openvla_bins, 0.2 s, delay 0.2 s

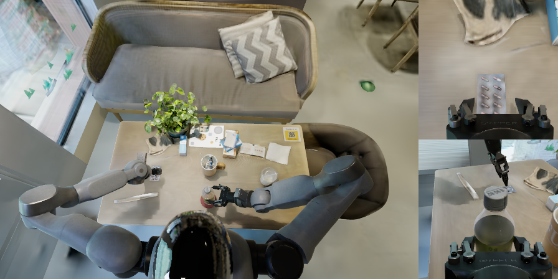R -3 273 1162, -77 4 64, 29 -86 41, 62. L -310 180 1303, 4 14 99, 100 2 -4, 69. Camera 1296, -2 -44 -90

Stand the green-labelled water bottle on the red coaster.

128 128 128 128 128 128 54 129 127 127 128 129 128 176
